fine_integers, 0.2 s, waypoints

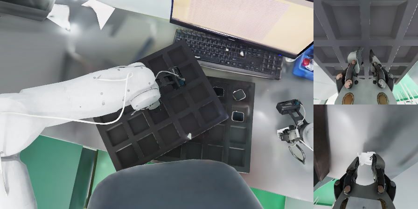R 278 -480 36, 17 3 -99, 16 -99 0, 38. L 409 -6 133, 7 -16 -98, -92 -39 0, 17. Camera 191 4 994, 24 -2 -97, -7 -100 0
27820,-48015,3616,-31079,-2481,-2689,3817,40854,-581,13286,25304,-16827,2276,1682

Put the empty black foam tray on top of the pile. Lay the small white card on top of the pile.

27798,-48000,3582,-31117,-2431,-2756,3633,38664,-6462,13085,23118,-19411,1993,0
